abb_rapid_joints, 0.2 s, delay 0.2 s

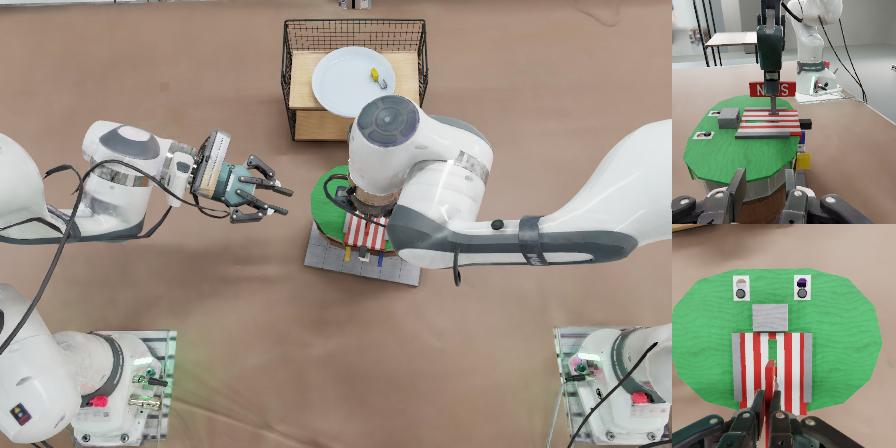R joints 23 6 42 -118 -9 125 82, 255 -15 248, 3 -2 -100, -21 -98 1, 6. L joints -51 -7 25 -153 -89 119 146, 292 151 223, -19 -91 -37, -98 21 -1, 31. Camera -41 28 1065, 32 2 -95, -1 -100 -3
T_ROB_R: MoveAbsJ [22.6,5.7,42.3,-118.3,-8.5,124.6,82.2], vmax, fine, tool0;
T_ROB_R: g_MoveTo 6.2;
T_ROB_L: MoveAbsJ [-51.3,-7.1,24.7,-153.3,-88.9,118.7,146.2], vmax, fine, tool0;
T_ROB_L: g_MoveTo 31.2;

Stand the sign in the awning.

T_ROB_R: MoveAbsJ [23.1,7.1,42.1,-118.0,-10.1,125.2,82.7], vmax, fine, tool0;
T_ROB_R: g_MoveTo 0.0;
T_ROB_L: MoveAbsJ [-51.3,-7.3,24.6,-153.4,-88.9,118.8,146.1], vmax, fine, tool0;
T_ROB_L: g_MoveTo 31.1;
